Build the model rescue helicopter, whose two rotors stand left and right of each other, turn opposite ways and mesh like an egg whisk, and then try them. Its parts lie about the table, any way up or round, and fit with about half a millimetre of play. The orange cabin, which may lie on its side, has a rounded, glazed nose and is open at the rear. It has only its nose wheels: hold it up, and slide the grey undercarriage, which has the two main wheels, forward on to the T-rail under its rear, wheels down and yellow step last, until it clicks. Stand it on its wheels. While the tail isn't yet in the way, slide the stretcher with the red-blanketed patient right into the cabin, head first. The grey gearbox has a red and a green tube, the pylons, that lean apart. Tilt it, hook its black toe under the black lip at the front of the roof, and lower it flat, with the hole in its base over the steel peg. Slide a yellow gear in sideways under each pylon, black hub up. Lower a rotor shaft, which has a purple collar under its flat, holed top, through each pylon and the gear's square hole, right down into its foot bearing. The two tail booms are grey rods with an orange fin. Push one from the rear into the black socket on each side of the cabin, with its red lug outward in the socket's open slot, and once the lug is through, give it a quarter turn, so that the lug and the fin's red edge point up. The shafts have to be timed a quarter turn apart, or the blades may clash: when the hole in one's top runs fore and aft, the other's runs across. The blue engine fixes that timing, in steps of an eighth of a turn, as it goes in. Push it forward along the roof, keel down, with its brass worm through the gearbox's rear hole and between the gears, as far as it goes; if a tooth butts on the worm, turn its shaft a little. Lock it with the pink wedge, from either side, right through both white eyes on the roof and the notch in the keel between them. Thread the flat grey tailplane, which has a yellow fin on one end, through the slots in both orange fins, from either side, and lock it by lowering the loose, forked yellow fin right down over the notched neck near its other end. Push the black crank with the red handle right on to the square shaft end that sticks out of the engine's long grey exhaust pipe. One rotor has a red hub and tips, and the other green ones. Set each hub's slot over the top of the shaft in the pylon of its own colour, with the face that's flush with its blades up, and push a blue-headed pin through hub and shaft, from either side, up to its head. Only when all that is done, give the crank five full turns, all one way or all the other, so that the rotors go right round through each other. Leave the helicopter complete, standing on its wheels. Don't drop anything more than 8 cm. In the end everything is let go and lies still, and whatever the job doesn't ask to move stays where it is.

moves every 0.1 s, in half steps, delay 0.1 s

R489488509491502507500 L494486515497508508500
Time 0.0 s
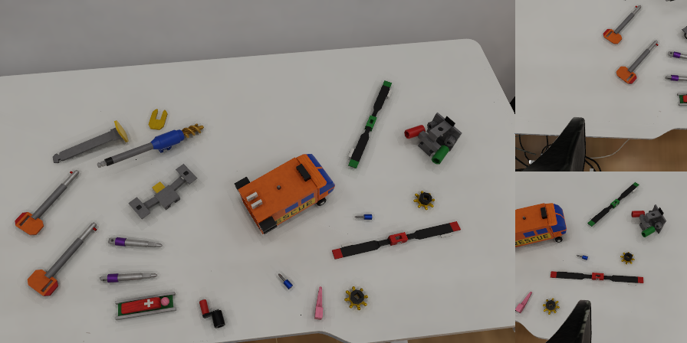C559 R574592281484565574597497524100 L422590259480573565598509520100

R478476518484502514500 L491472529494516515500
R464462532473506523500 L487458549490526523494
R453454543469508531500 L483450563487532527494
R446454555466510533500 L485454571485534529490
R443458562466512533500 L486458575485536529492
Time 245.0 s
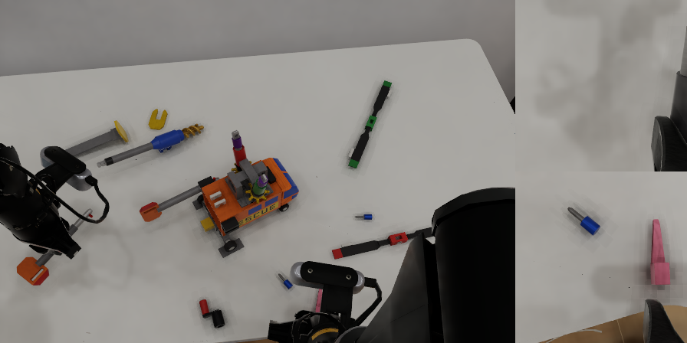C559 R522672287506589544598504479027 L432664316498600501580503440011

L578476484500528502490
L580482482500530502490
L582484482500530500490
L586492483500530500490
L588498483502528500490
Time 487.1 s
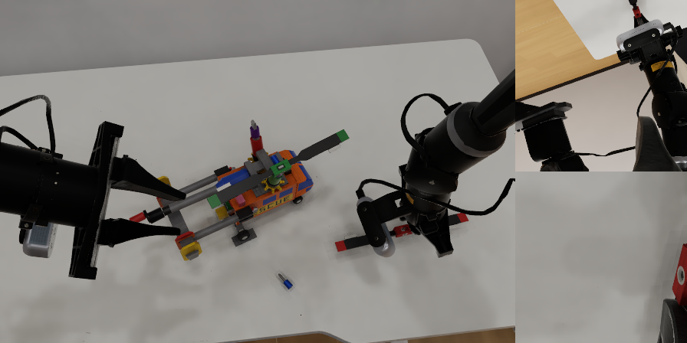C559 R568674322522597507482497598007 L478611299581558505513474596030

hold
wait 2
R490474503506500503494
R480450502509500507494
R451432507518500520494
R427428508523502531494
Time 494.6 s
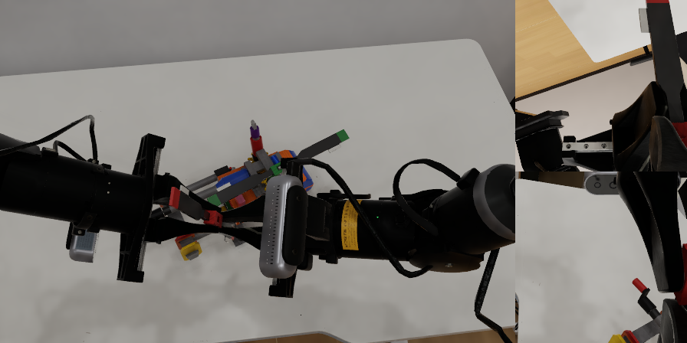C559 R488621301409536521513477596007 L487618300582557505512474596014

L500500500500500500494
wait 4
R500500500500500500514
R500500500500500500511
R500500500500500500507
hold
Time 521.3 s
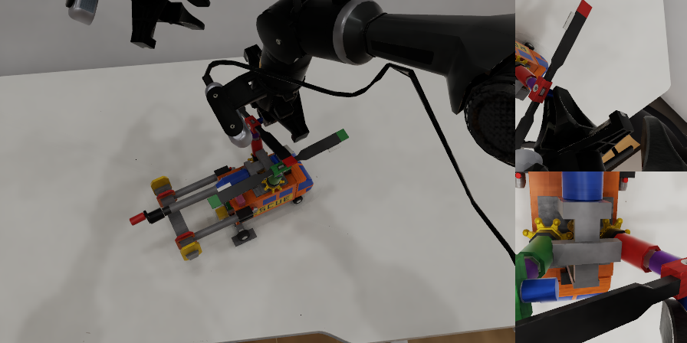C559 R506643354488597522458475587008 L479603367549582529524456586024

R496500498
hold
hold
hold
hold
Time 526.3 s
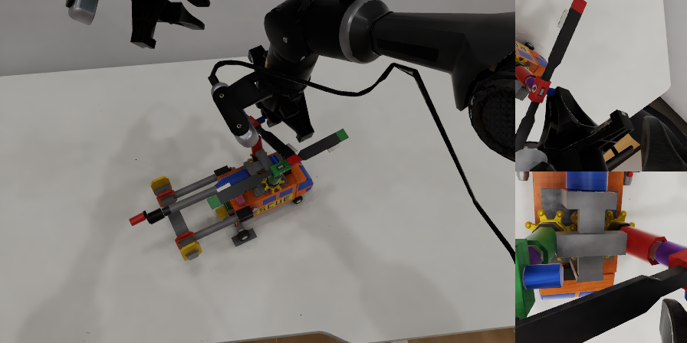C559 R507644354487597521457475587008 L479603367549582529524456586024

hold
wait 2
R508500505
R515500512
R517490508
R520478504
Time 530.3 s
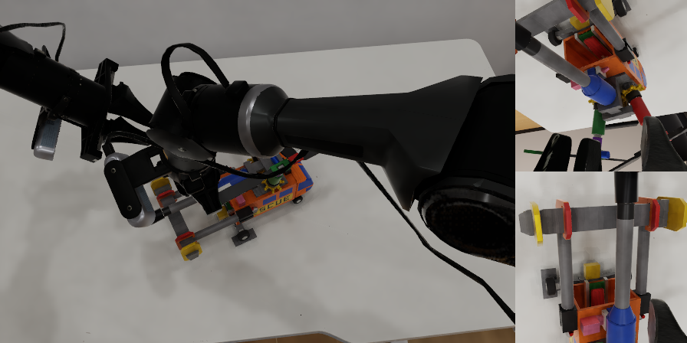C559 R476645326484594531463465586022 L459639340571570503501494600024

R458568463503498506500 L484536444482486478500
R470548477 L482536440480480476500
R483526488 L479536433479476474500
R488510497 L477534431479472472500
R490504501 L479530433481470472500
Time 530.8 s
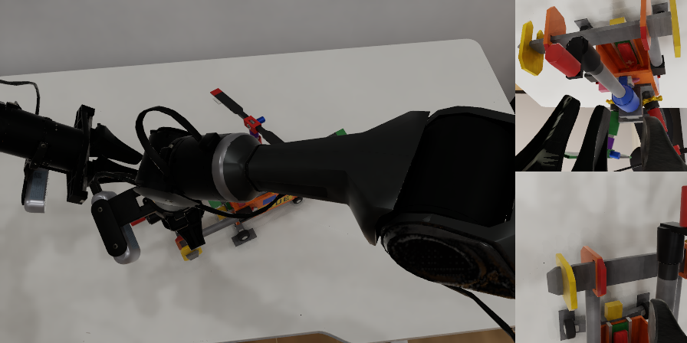C559 R473651322483594531463465586022 L455646329579560507486507599024

R490504499 L489518451488480479500
R490504499 L492512457490480481500
R492506499 L494508459490482483500
R494504499 L496508457488482483500
R496502500 L500506466492486485500
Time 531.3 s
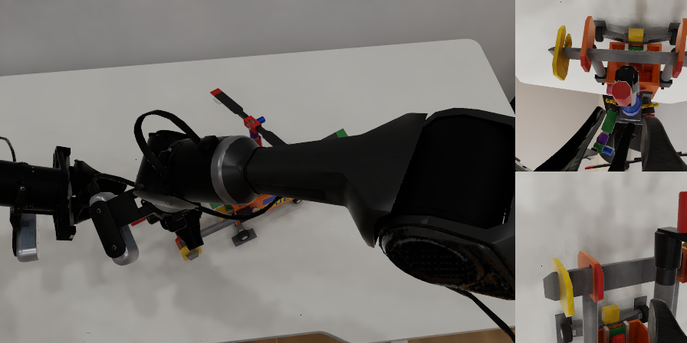C559 R472652322482593532463464585022 L451650320583553518470517594024

L503502470493488487500
L503500472493488487500
L503500472493488487500
L503500472493490487500
L505500472493490487500
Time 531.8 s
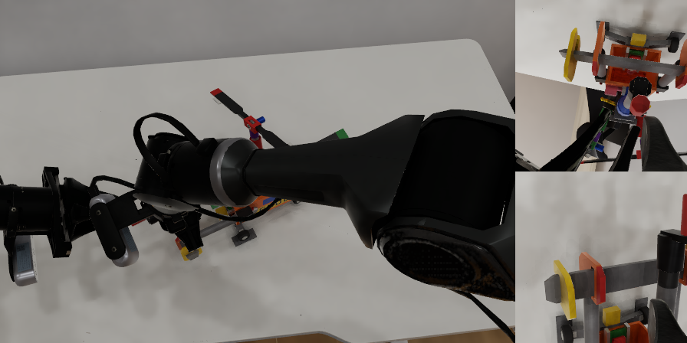C559 R472652322482593532463464585022 L450651316583550524462521590024

L505500472493490487500
L506498477495492489500
L508496483497496490500
L512494485499498492500
L511494487499500492500
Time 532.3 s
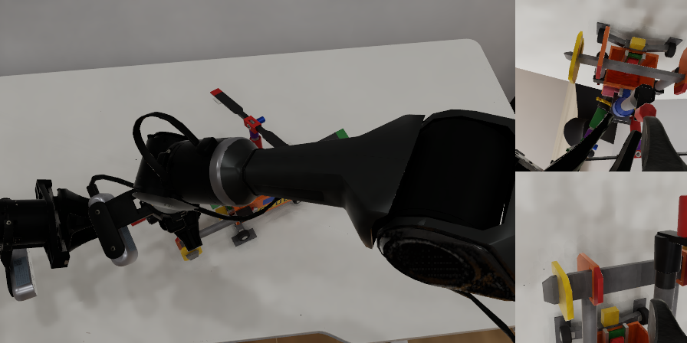C559 R472652322482593532463463585022 L449652315583549527458523588024

L511492489499500492500
L511492489497502492500
L511494491499502492500
L507496493499500494500
L505498494
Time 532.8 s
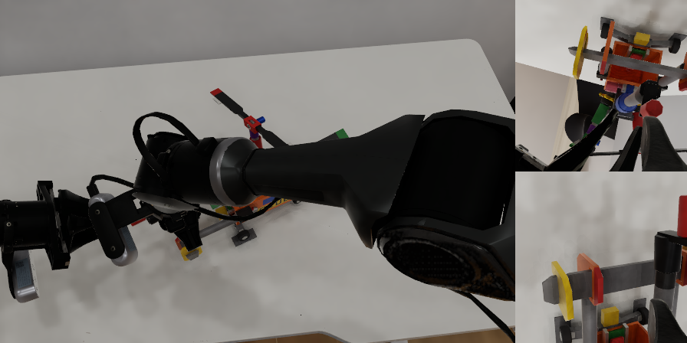C559 R472652322482593532463463585022 L450651313584547526459525588024

hold
hold
hold
R499514506 L512508503
R499524510 L520514504
R499528512502500502500 L524516504500498502500
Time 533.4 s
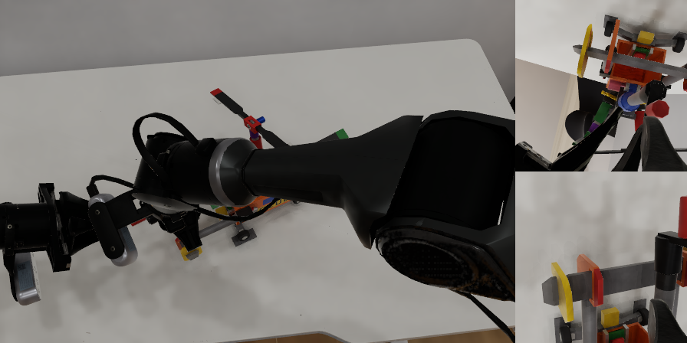C559 R471653322482593532462464585022 L451652314585546527458525587024

R499526514 L526516505
R499516514 L518512504
R501514512 L512514503
R501514514 L512516503
R498514516 L514516503
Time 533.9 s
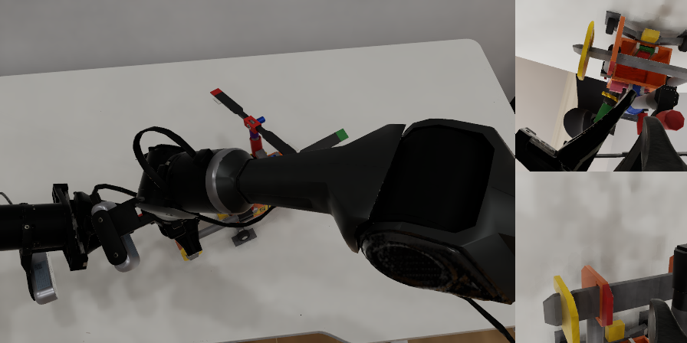C559 R470658323481593532462463585022 L456653315585545528458525587024

R498516516 L514516505
R501514514 L510514505
R501508510 L506512503
R501502510 L502510502
R501500508 L500508502
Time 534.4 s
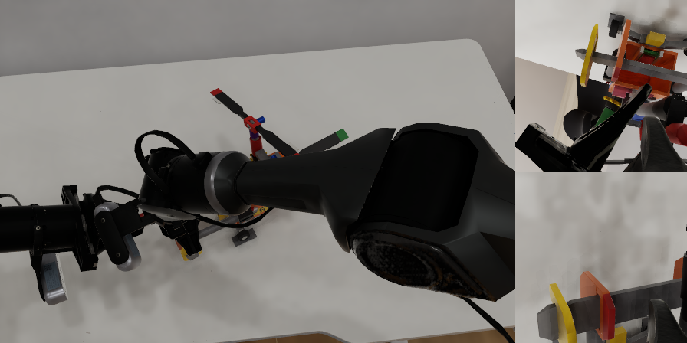C559 R470660323481593532462463585022 L457654315585545528458526587024

R501498508 L500508502
R501498508 L500508502
R501500506 L500506502
R502500504 L498504502
hold
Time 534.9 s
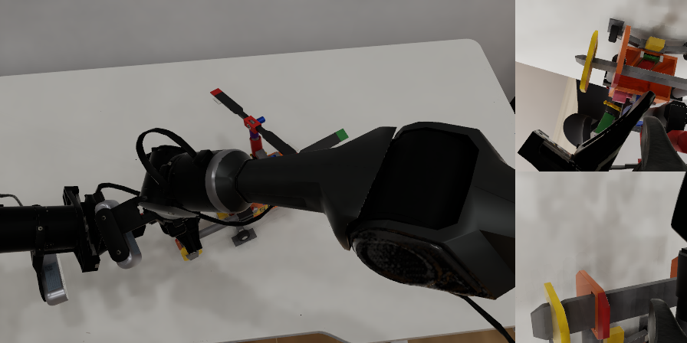C559 R470660324481593532463463585022 L457655315584547527458526587024

hold
hold
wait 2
R500500500500500498486 L500500500500500500483
R500500500500500500486 L500500500500500500483
R502500500500500500494 L500500500500500500494
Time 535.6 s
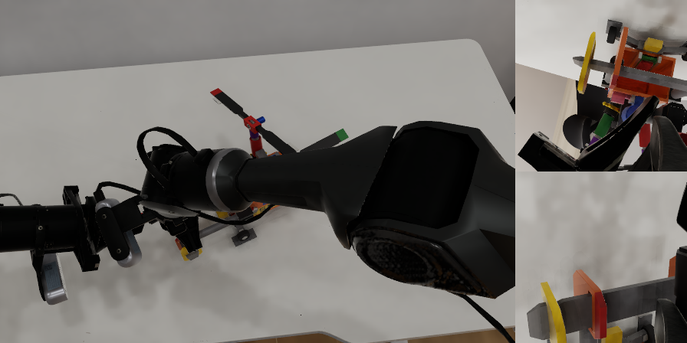C559 R470660325481593532463462585013 L457655315584547527458525587011

R502500500500500498495
R500500500500500498495
R502500500500500498495
hold
hold
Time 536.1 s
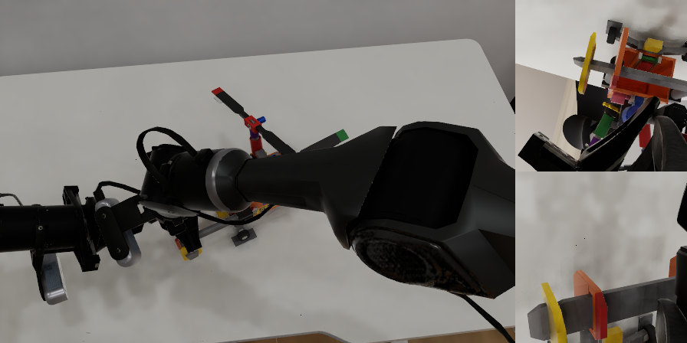C559 R470660325481593533463463585013 L457655315584547527458525587011

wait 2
L499498508
L496496516
L494498517
L495500514
L497504512
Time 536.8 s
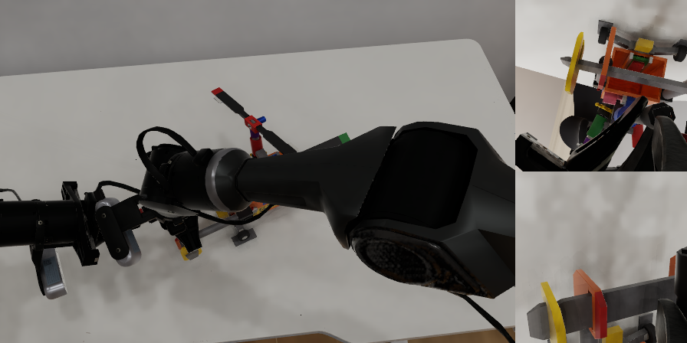C559 R470660325481593533463463585013 L456656318583548527457525587011

L495506512
L497508510
L497508510
L497510506
L500510504
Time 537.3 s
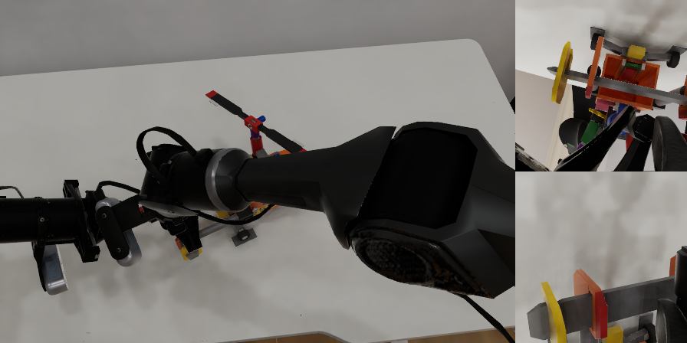C559 R470660325481593533463463585013 L455659319583548527457525587011

L500510502
L502510500
L502510496
L505510494
L507508493
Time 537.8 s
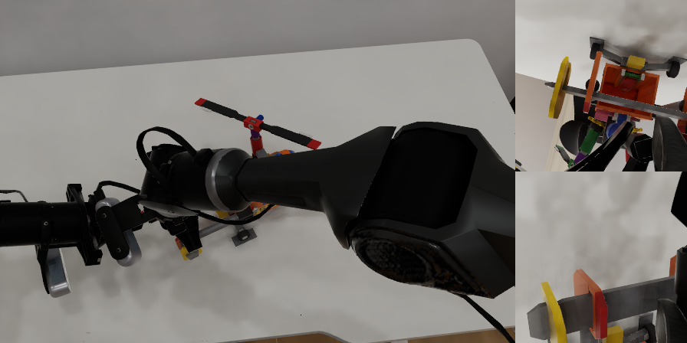C559 R470660325481593533463463585013 L456662318584548526458525587011

L507506489
L507504487
L510504485
L510502481
L512500479
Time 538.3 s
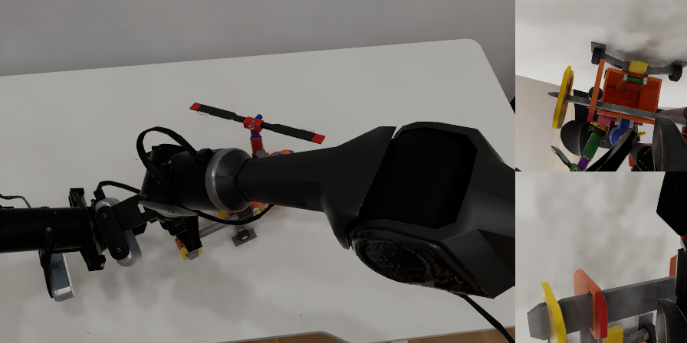C559 R470660325481593533463463585013 L457663317583548528457524587011

L512496477
L514492477
L514488477
L512484479
L510478485
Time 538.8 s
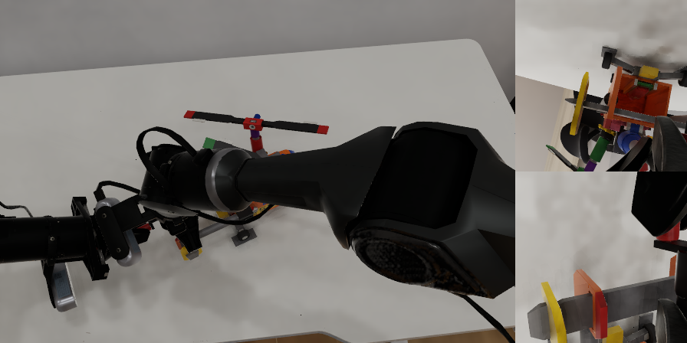C559 R470660325481593533463463585013 L458663314583548527457525587011

L509476487
L507474491
L505474492
L504472496
L502472500
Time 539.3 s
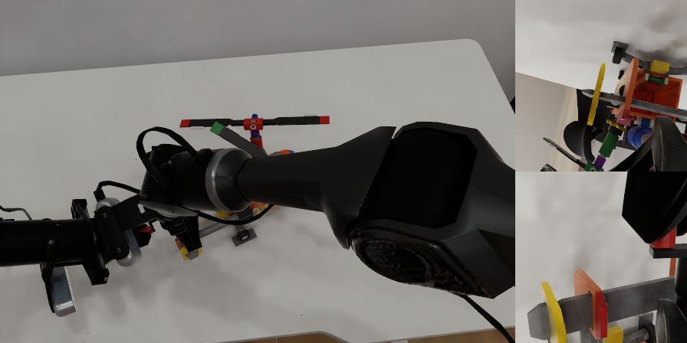C559 R470660325481593533463463585013 L459660312583548527458525587011

L500472504
L497472508
L495472512
L495474514
L492478515
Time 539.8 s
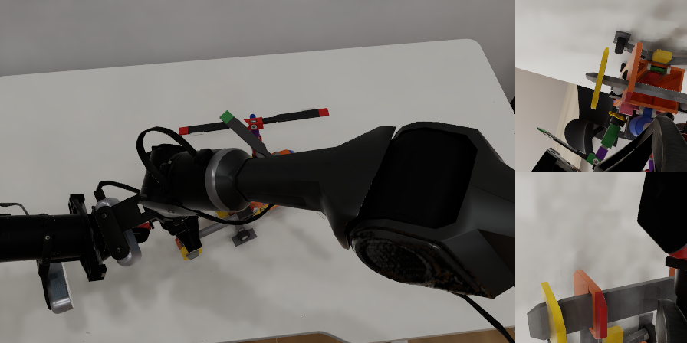C559 R470660325481593533464463585013 L459657313584548526458526587011

L492480517
L490484521
L490486523
L489488525
L487492527
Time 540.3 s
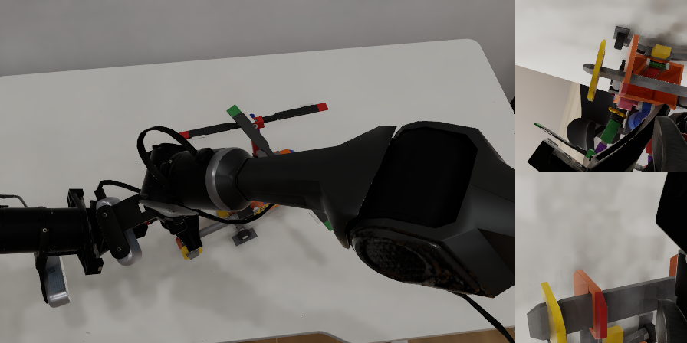C559 R471660325481593533464463585013 L458656315584547525460526588011

L485496527
R496500498 L485502525
R498500498 L490508515
L495510510
R496500498 L495512506
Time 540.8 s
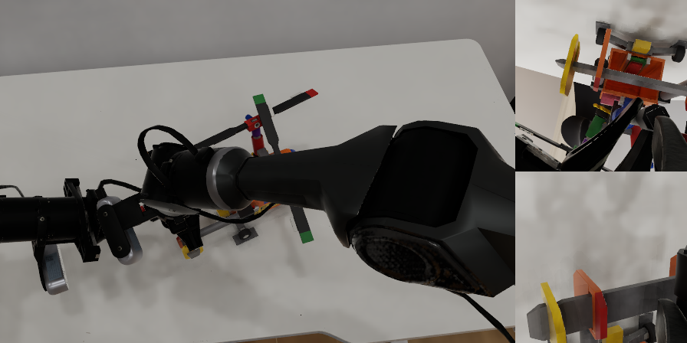C559 R471660325482593533464463585013 L456657319584547527458524587011

L495514506
L498514502
L498514498
L498508496
L498504498
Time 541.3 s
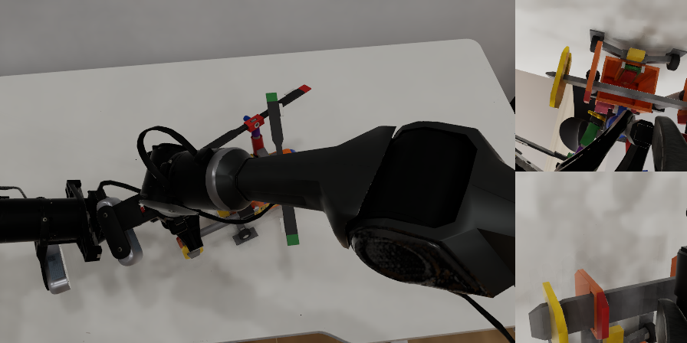C559 R471660325482593533463463585013 L456660319584547527458525587011

hold
hold
hold
hold
L502502500
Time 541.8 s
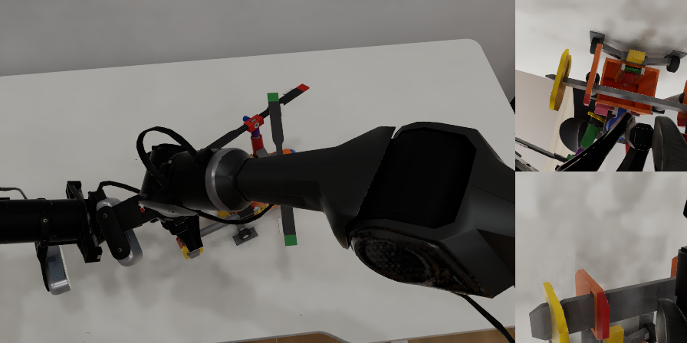C559 R471660325482593533463463585013 L456660319584547527458525587011

L504504500
L504508498
L504510496
L505512492
L507512489
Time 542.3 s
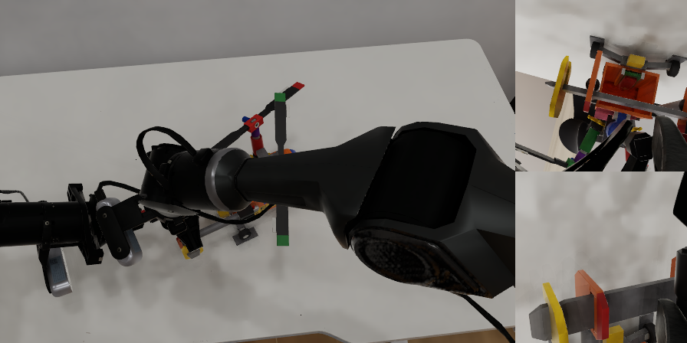C559 R471660325482593533463463585013 L456662319584547527458525587011

L509510487
L509506487
L510502483
L512500481
L512498479
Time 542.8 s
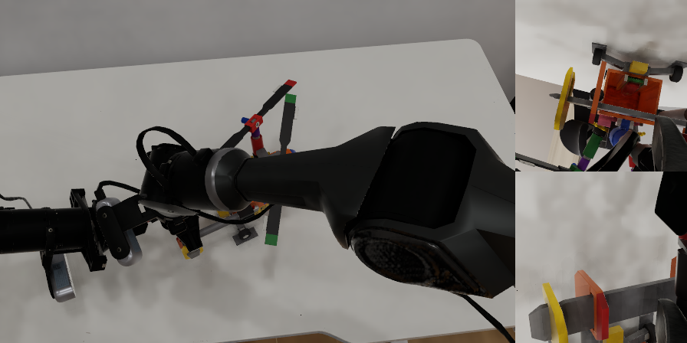C559 R471660325482593533463463585013 L457663317583547528457524587011

L514494477
L514490477
L514486479
L512480485
L509476489
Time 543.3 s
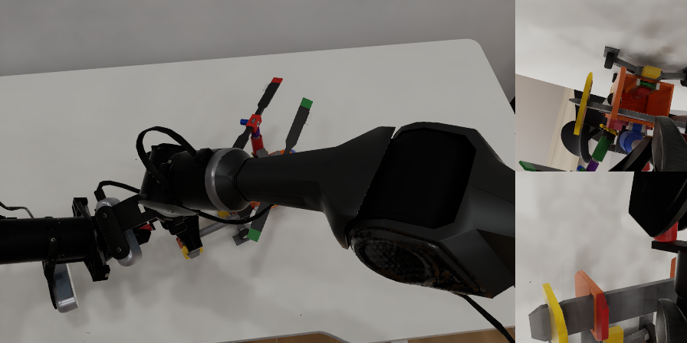C559 R471660325482593533463463585013 L458663314584548527457525587011

L507474491
L507474495
L504472498
L502472500
L499472506
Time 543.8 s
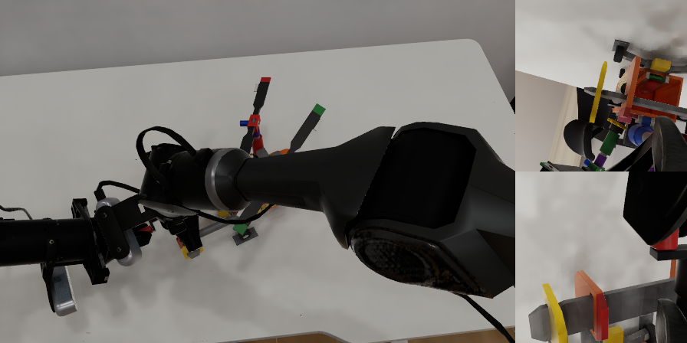C559 R471660325482593533463463585013 L459660312584548527458525587011

L497472510
L497474514
L495476514
L492478515
L492480519
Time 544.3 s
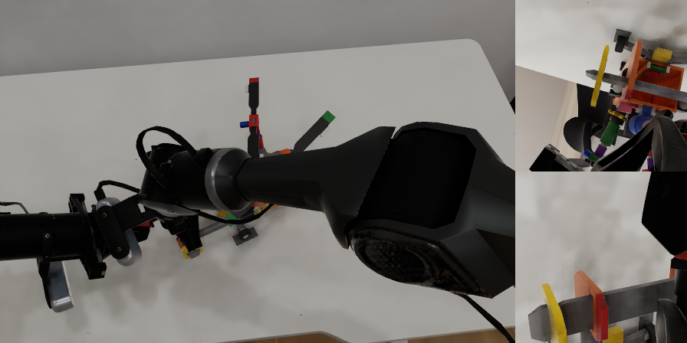C559 R471660325482593533463463585013 L459657313584547526458527587011

L492484521
L489488525
L489490527
L487492529
L487498529
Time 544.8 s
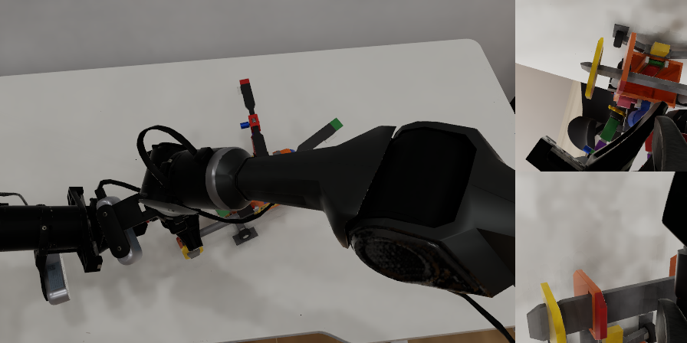C559 R471660325482593533464463585013 L458656316585547526459526588011

L487506527
L490512517
L493512511
L495514508
L497516506
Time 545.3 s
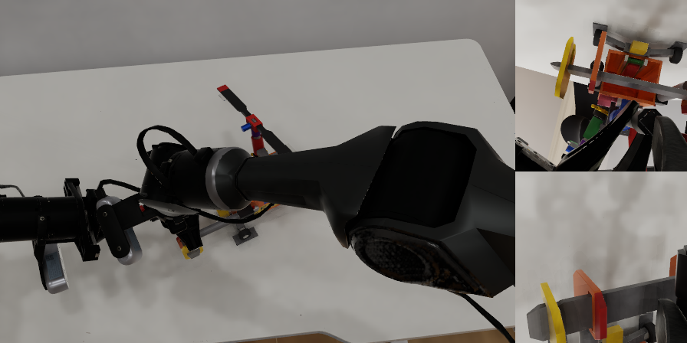C559 R471660325482593533464463585013 L456658319584547527458525587011

L500516504
L500516500
L502516496
L505516494
L505514490
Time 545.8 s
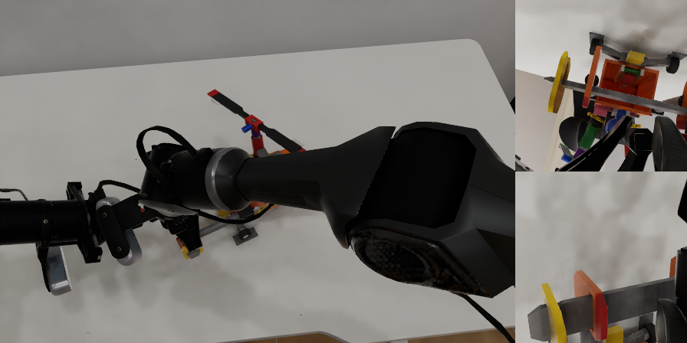C559 R471660325482593533463463585013 L456661319584547527458525587011

L507512489
L509510487
L510508485
L512504483
L512502479
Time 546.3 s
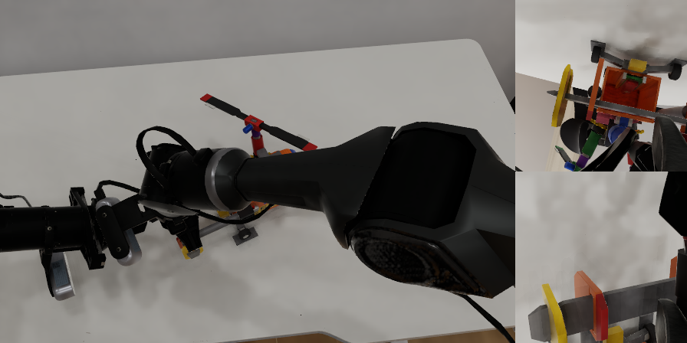C559 R471660325482593533463463585013 L457663318584547528457524587011

L512498477
L514494477
L512492481
L509492489
L507492495
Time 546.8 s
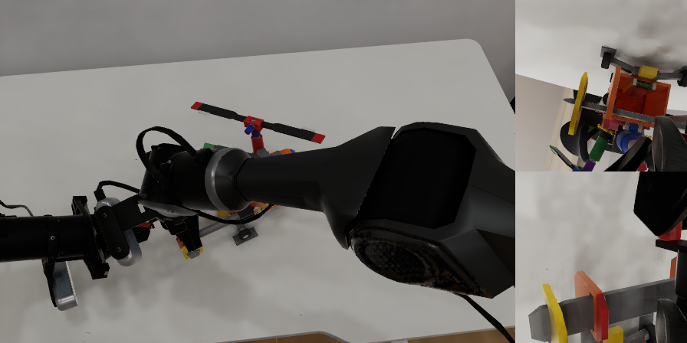C559 R471660325482593533463463585013 L458663315584548527457525587011

L506492497
L506492497
L506492497
L504492498
L504494500
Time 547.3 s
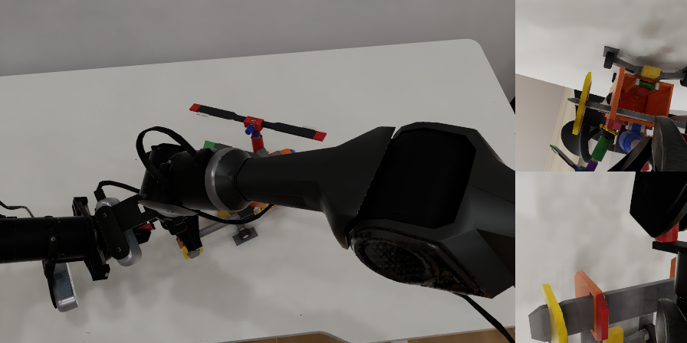C559 R471660325482593533463463585013 L458663314584547527458525587011

L502494502
L500496502
L500496502
L500496504
L500498504
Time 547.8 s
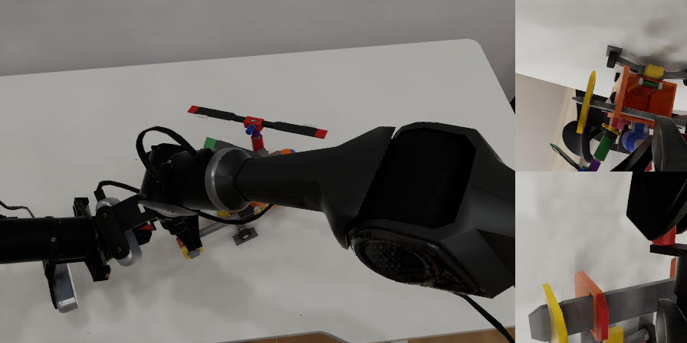C559 R471660325482593533463463585013 L459663314584548527458525587011

hold
hold
L500494498
L503490494
L505486492
L505486492
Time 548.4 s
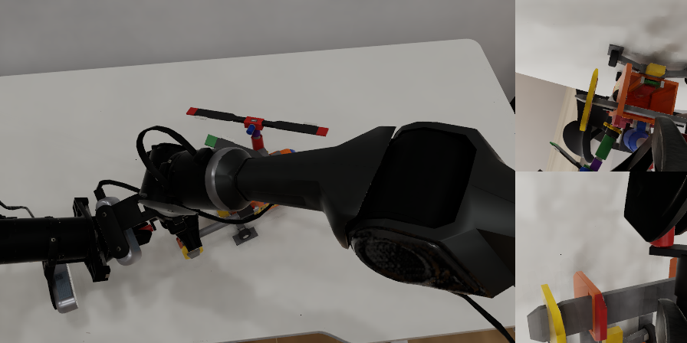C559 R470660325482593533464463585013 L459661313584548526458526587011

L502484496500500502490
L502484498
L500484500
L498486500
L498488504
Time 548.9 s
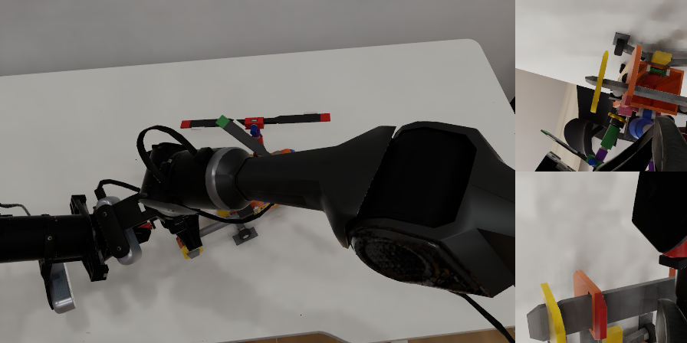C559 R471660325482593533464463585013 L459657313583548527457525587011

L496490504
L495492506
L495492508
L493494509
L493494513
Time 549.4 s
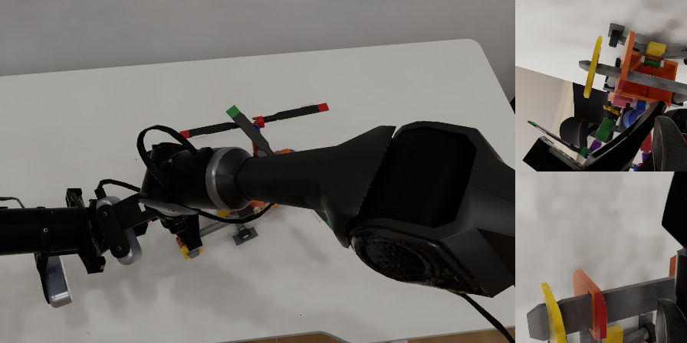C559 R471660325482593533464463585013 L458656315583548528456526586011

L490496515
L490498515
L490502515
L490504517
L490508517
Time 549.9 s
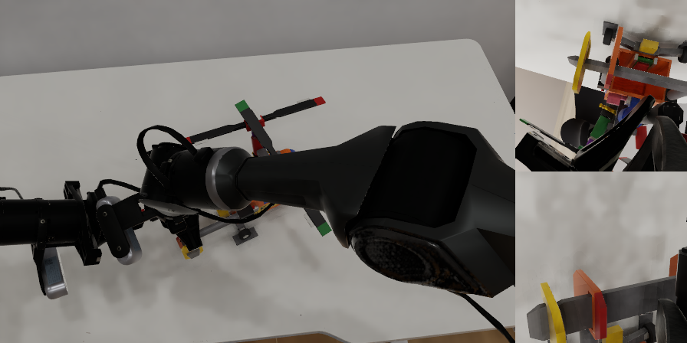C559 R471660325482593533464463585013 L457655317583549526458525587011

L492510515
L493514513
L493516511
L495520510
L495520510
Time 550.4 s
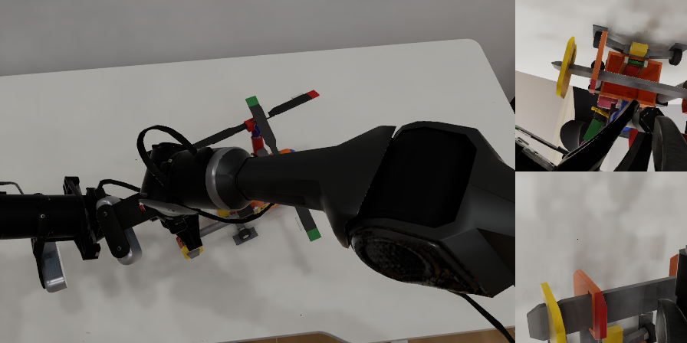C559 R471660325482593533464463585013 L456658319583549526458524587011

L498522504
L500522502
L502522498
L503524494
L505524490
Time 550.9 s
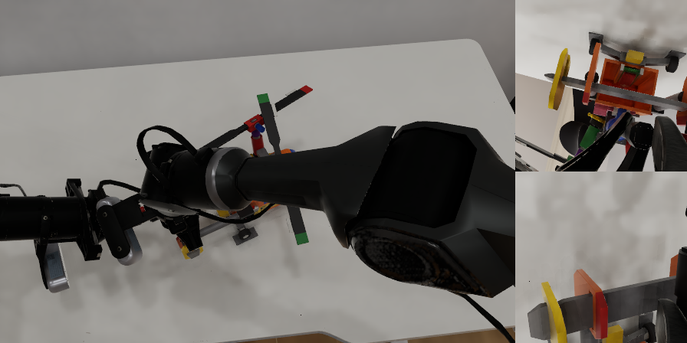C559 R471660325482593533463463585013 L456660320583549527458524587011

L507522487
L508520483
L510518479
L512516477
L513514475
